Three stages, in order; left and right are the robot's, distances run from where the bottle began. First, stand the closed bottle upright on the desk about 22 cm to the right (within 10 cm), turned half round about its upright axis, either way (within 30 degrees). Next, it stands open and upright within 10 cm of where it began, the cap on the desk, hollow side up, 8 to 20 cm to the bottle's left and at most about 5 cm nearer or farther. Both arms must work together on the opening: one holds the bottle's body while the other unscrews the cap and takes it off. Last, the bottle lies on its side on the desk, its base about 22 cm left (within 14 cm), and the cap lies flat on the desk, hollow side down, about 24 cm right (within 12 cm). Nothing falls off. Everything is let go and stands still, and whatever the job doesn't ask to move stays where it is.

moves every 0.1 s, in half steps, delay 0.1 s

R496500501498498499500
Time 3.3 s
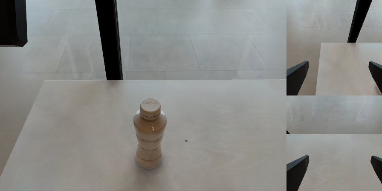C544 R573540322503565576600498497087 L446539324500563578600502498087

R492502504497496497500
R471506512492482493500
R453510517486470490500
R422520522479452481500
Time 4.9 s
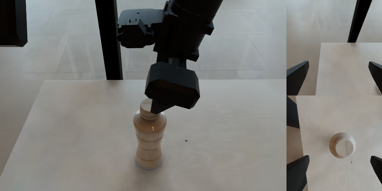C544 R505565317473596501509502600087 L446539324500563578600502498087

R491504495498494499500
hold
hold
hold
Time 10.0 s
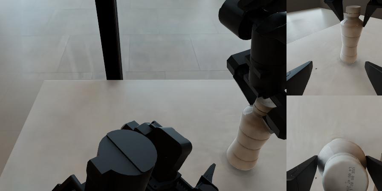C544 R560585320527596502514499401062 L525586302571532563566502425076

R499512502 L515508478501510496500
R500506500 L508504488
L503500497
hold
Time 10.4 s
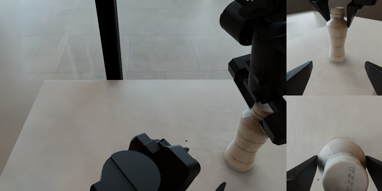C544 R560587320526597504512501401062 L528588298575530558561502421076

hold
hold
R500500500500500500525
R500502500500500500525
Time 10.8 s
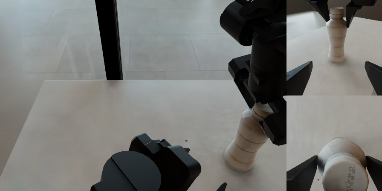C544 R560587320526597505512502401062 L528588297576530558561502420076

R500502500500500500524
hold
hold
hold
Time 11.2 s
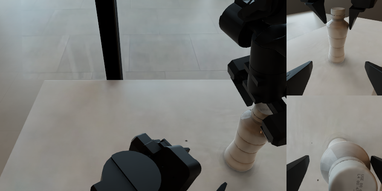C544 R560588320526597504512501401086 L528588298576530558561502420076

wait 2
R500498500
hold
R498480499500500508500 L511502505
R498464499499500516500 L521504515
R499448502497500522500 L537506528
R497444501496498526500 L548508536
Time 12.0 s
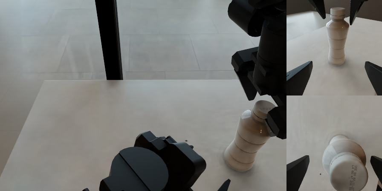C544 R560583320518598504511502401086 L531589300576530558561502421076

R498442499496498526476 L551508539
R496446499497498524476 L550508536
R498466499497500516490 L536506526
R498484499498500508510 L522504515
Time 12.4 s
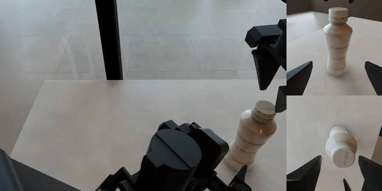C544 R559572320502600502511502401059 L540590307576530558561502421076

L510504507
L503500503
hold
hold
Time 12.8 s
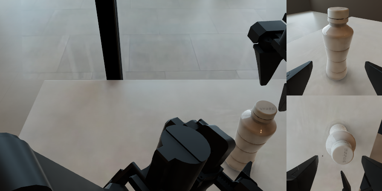C544 R559571320500600501511501401061 L543591308576530558561502420076

L505506504
L510510509
L530520524
L546532535
R500504500 L554540542
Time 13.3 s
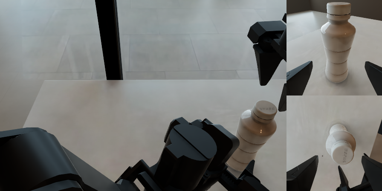C544 R559571320500600501511501401061 L547594311575530558561502421076

R499506497 L554542542
R499514497501500496493 L551536539
R497520497502500494493 L546536535
R497522497499500496500 L529524521502502501460
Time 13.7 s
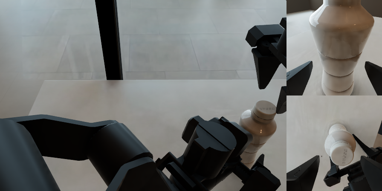C544 R559573319501600501512501401054 L557603319575530558561502421076

R501522498499500496500 L515512511502502501460
R501516498 L505502504500500500460
R502510501 L502498501501500498460
L500500500500500500460
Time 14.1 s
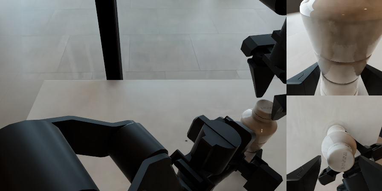C544 R559577319504600500512500401053 L559605322575530558561502421050

L500500500500500500460
hold
hold
hold
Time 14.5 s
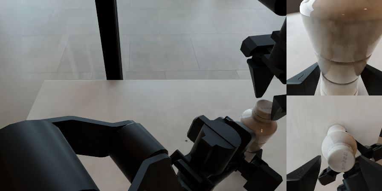C544 R559577319504600500512500401053 L559605322575530558561502421050

hold
hold
R503502499
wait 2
R500500500498500499460
R500498500501500498460
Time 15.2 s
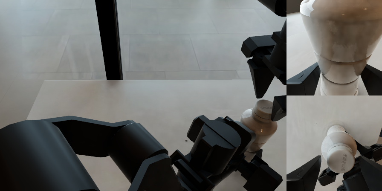C544 R559577319504600500512500401046 L559605322575530558561502421050

R502500501501502498462
R500502500500500500469
R500500500500500500469
R500500500500500500469
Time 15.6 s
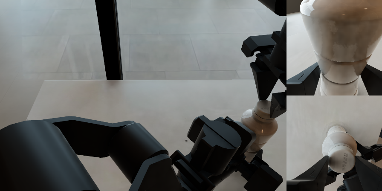C544 R559577319504600501512500401032 L560605321575530558561502420050

R500500500498496499490
R500500500498490499490
R500500500498464499490
R500500500499442497490
R501500498497412497490
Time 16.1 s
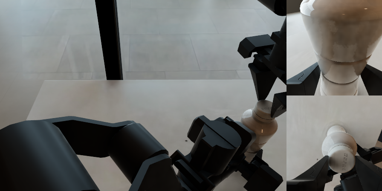C544 R559577319504600500526499404032 L560605321575530558561502421050

R501500498497394497490
R501500498495384496490
R501500498495382496490
R501498498495380494490
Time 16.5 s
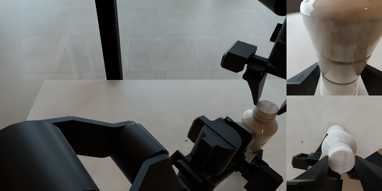C544 R558577319503600501584498446032 L560605321576530558561502420050

R501498498495380494490
R501498498495386494490
R500496500495392496490
R500496500497414497490
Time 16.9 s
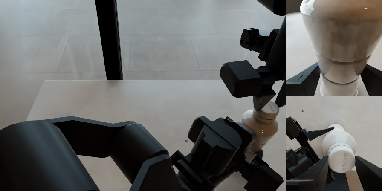C544 R558576319503600501597497524032 L560605321576530558560502420050

R502498501497436497490
R503494499499468497490
R503488499498486499490
R500480500
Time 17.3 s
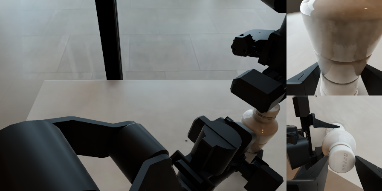C544 R557575319503600500581498559032 L560605321576530558560502420050

R500474500
R500482500
R500490500
hold
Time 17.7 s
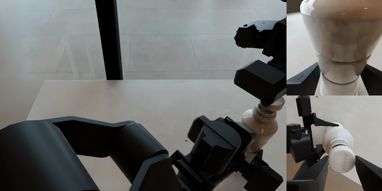C544 R558571319503600500581498559032 L560605321576530558560502420050

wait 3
R497498501502498501490
R495498503504498501490
R482494505513500506490 L500498500
R468488509522500511490
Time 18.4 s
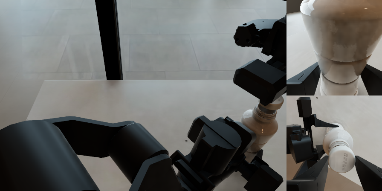C544 R557571319503600502580497559032 L560605321576530558560502420050

R444476512535500521490 L498492499
R427466513544498528490 L494486500
R412456508551496537490 L468484503500494500490
R403450502554494542490 L443484503500490500490
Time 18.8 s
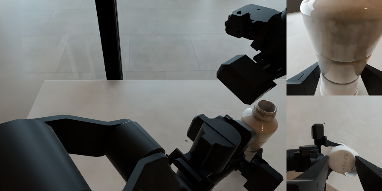C544 R545566322488596527581494559032 L558604321575530558561502421050

R405448488553490546490 L411492504500484500490
R406446477552486548490 L391498506500482500490
R416450461550482549490 L383502506500480500490
R421454451547480550490 L384500504500480500490
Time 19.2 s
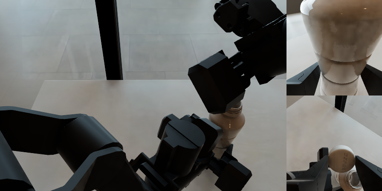C544 R526556319458571557578496562032 L540602323568530566569502428050

R431460433545476551490 L383500506500478500490
R440466423543474551490 L383500506500480500490
R456474417538474547490 L405504504501484498490
R470484415535474542490 L424508504501486498490
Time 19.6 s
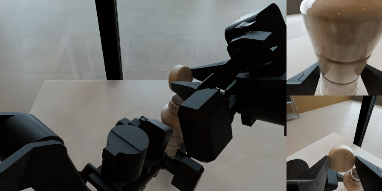C544 R513548306430532564568501574032 L516602324558530576579502439050

R484492430525478533490 L458510500500494500490
R490494445520482525490 L481514500
R497494468510490514490 L496514499
R499498483506496506490 L500510500
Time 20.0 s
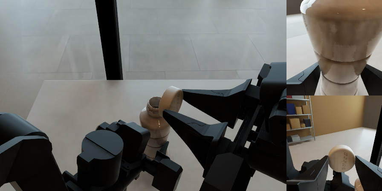C544 R509546293418505556557501582032 L509604324555530578582502442050

R499500496 L500506500
R501502498
hold
hold
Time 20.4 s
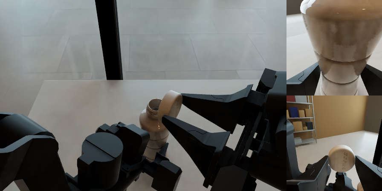C544 R509546292417502556556501583032 L508605324555530578582502442050

hold
hold
L500500500500498500531
L498500499500498500531
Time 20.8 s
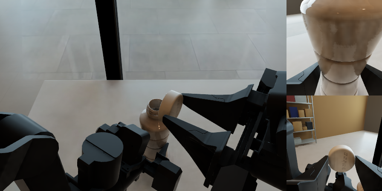C544 R509546292417502556556501583032 L509605324555530578581502442050

L500500500500500500529
L500500500500500500508
hold
hold
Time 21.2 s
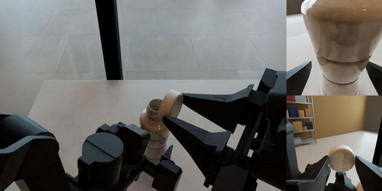C544 R509546292417502556556501583032 L509605324555530578582502442079

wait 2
L498498499
hold
L489492482
L478484468
L470480455
